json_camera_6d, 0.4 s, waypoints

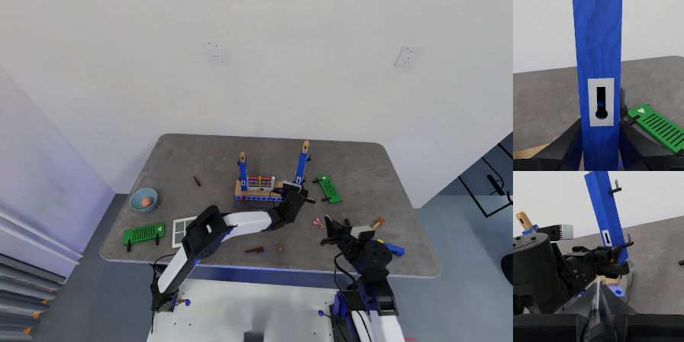R 231 157 692, -36 -59 72, 88 5 48, 0. L 171 55 883, 35 -56 75, 94 25 -26, 26. Camera 890, 1 -64 -77
{"right": {"position": [0.231, 0.157, 0.692], "rotation": [0.317, -0.803, -0.506, 0.878, 0.046, 0.476], "gripper": 0.000}, "left": {"position": [0.171, 0.055, 0.883], "rotation": [0.040, -0.790, -0.612, 0.935, 0.246, -0.255], "gripper": 0.026}}

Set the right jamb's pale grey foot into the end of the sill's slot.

{"right": {"position": [0.231, 0.157, 0.692], "rotation": [0.316, -0.802, -0.506, 0.878, 0.046, 0.476], "gripper": 0.000}, "left": {"position": [0.181, 0.062, 0.932], "rotation": [0.014, -0.673, -0.740, 0.993, 0.098, -0.070], "gripper": 0.000}}
